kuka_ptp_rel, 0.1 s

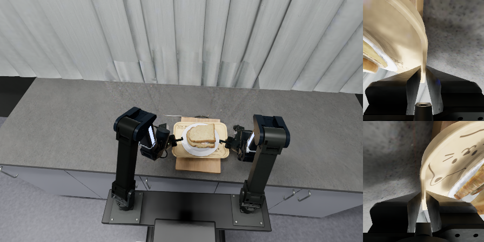R joints -4 113 22 43 -22 14, 340 -210 51, 66 31 -68, 1 91 42, 7. L joints -26 119 29 49 0 -33, 346 78 50, 66 -32 -68, 1 91 -41, 7. Camera -190 -1 996, 57 3 -82, 3 -100 -2

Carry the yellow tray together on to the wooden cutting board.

R: PTP_REL {A1 -0.04, A2 1.50, A3 0.06, A4 1.41, A5 -0.03, A6 -0.02}
R: GRIP(0.0)
L: PTP_REL {A1 -0.02, A2 1.32, A3 0.18, A4 1.11, A5 -0.01, A6 -0.01}
L: GRIP(0.0)
